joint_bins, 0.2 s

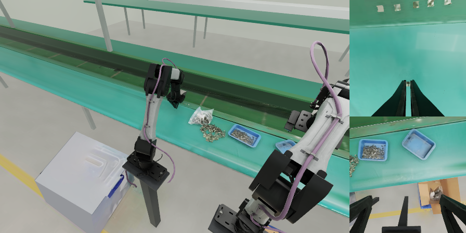R joints -14 74 91 -80 -7 -11, 271 -275 307, 48 1 -88, -2 -100 -2, 90. L joints 16 126 98 -56 0 11, 425 352 43, 8 2 -100, 8 -100 -2, 6. Camera -301 -134 736, 62 42 -67, 57 -82 0

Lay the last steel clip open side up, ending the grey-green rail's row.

128 128 128 128 128 128 255 132 152 165 126 127 129 6
